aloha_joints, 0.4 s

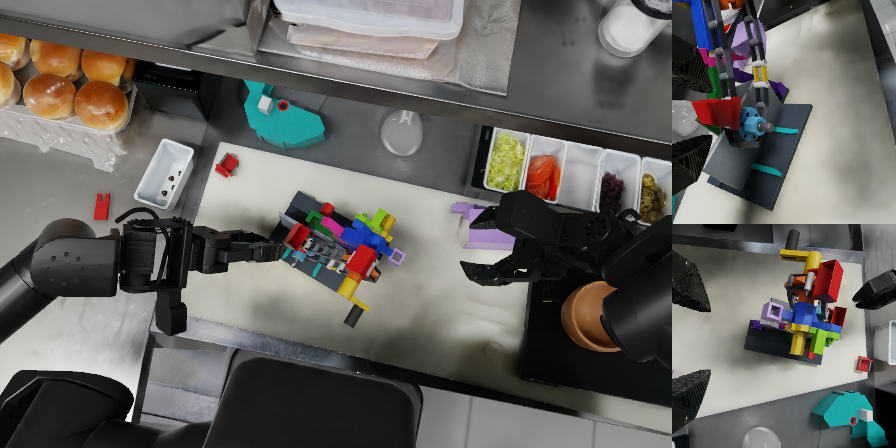R joints -61 -76 58 -133 -41 50 51, 365 -170 282, 5 52 -85, 100 -8 1, 55. L joints 21 61 3 -131 -73 -46 -23, 317 141 176, 36 -62 -70, 22 79 -58, 41. Camera 153 -9 1110, 23 6 -97, 23 -97 0
[0.365, 1.059, 0.059, -2.295, -1.266, -0.804, -0.396, 0.43, -1.066, -1.318, 1.020, -2.324, -0.723, 0.870, 0.895, 0.58]

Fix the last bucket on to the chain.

[0.365, 0.980, 0.052, -2.213, -1.112, -0.710, -0.369, 0.43, -1.066, -1.318, 1.020, -2.324, -0.723, 0.870, 0.895, 0.60]
